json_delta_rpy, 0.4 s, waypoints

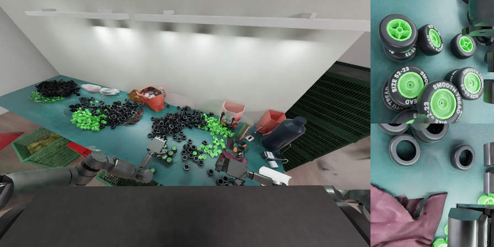R 279 -282 125, 4 8 -100, -82 -56 -7, 60, tips -59 -57 142, -74 -125 141, -51 -145 140, -6 -90 64. L 484 191 97, 1 0 -100, 100 9 1, 59, tips -58 77 132, -67 142 127, -47 171 130, -11 105 32. Base. Camera 59 -1 897, 66 -1 -75, 0 -100 0

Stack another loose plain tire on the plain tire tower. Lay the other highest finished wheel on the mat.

{"right": {"position": {"x": -2.3, "y": -36.3, "z": -5.3}, "rotation": {"roll": -4.3, "pitch": 2.0, "yaw": 3.1}, "grip": 0.50, "thumb": {"thumb_x": 0.2, "thumb_y": -0.2, "thumb_z": -0.2}, "index": {"index_x": 0.4, "index_y": 0.7, "index_z": -0.3}, "middle": {"middle_x": 0.0, "middle_y": 0.1, "middle_z": 0.0}, "ring": {"ring_x": 0.0, "ring_y": 0.1, "ring_z": -0.3}}, "left": {"position": {"x": -0.1, "y": -0.2, "z": 0.2}, "grip": 0.48, "thumb": {"thumb_x": 0.3, "thumb_y": 0.4, "thumb_z": -0.4}, "index": {"index_x": 0.3, "index_y": -0.7, "index_z": -0.2}, "middle": {"middle_x": 0.4, "middle_y": -0.7, "middle_z": 0.0}, "ring": {"ring_x": 0.0, "ring_y": 0.0, "ring_z": 0.1}}}
